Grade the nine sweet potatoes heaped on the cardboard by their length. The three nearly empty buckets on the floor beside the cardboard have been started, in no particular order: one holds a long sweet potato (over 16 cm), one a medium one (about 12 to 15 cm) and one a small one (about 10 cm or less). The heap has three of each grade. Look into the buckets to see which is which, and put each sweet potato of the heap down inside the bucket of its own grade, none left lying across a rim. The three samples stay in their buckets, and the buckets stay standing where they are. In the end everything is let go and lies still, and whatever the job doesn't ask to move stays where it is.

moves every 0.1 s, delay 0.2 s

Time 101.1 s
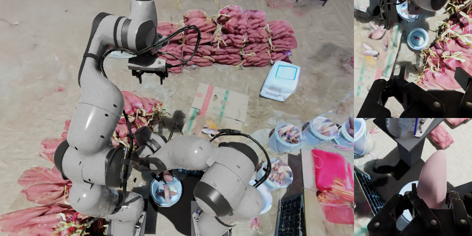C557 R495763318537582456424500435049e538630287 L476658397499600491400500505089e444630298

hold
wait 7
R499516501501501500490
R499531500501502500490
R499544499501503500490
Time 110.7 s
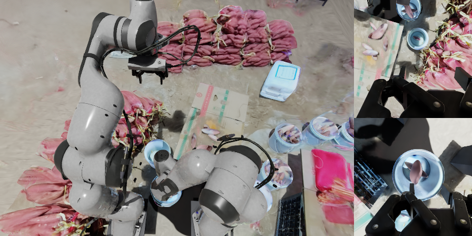C557 R493788319506599488417498444056e541629284 L475658397499600491400500504089e444630298

R502498498
R501498500
R500498500
hold
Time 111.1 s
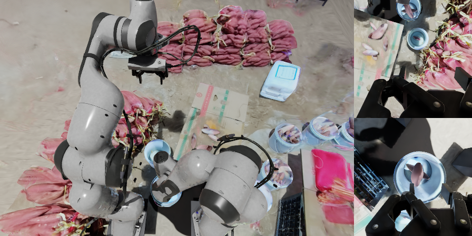C557 R494788318508599488417500444056e541629284 L475658397499600491400500504089e444630298

hold
hold
hold
hold
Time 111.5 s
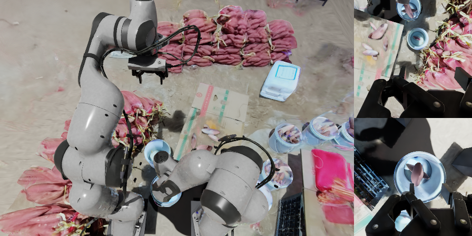C557 R494788318508599488417500444056e541629284 L475658397499600491400500504089e444630298

hold
R500500503e499500501
R500500513500499501500e497501504
R501499527500497501500e495502509
R503498547500495502500e492503516
R508498567500493503500e489505524
R516500584500491503500e486507533
R527502596500489502500e485509542
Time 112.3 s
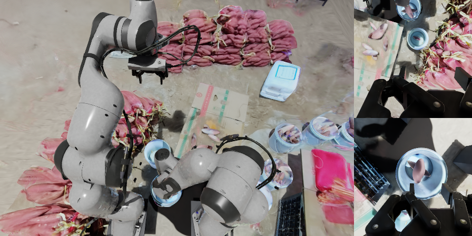C557 R495786326506599490418499442056e542629285 L475658397499600491400500504089e444630298

R541505605500488501500e486512549
R555508610500487500500e490514555
R570510610500486499500e497517560
R582512605500486499500e505519562
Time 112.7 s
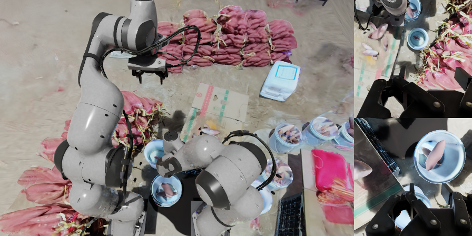C557 R503784349503600492423498436056e542630292 L475658397499600491400500504089e444630298

R591513597499486499500e514521562
R598514586499486500500e521522559
R602515575498486500500e526523554
R601515562498487500500e530523549
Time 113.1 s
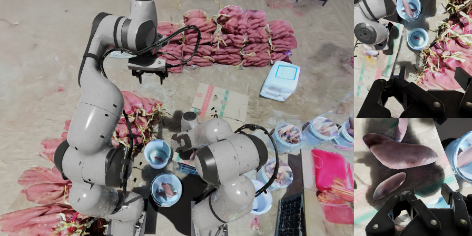C557 R530783379506600495430500429056e545633304 L475658397499600491400500504089e444630298

R595516549498488499500e531522543
R583516538498489499500e530521536
R565515528498491500500e525519530
R541514520498492501500e519516524
